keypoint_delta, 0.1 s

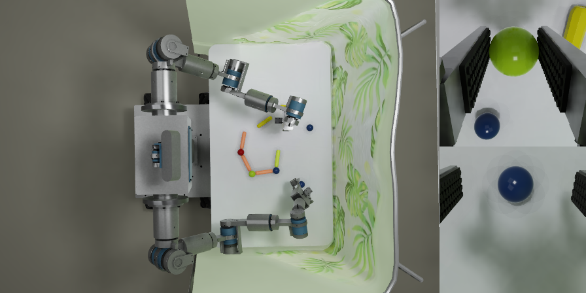R 442 1922 -189, 27 94 21, 61 0 -80, 74. L 355 1917 124, 11 99 7, 2 -7 100, 33. Camera 1991, 2 100 0, 100 -2 0

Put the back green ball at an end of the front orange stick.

R502497499497501503503501496 L472502486507498497484502522
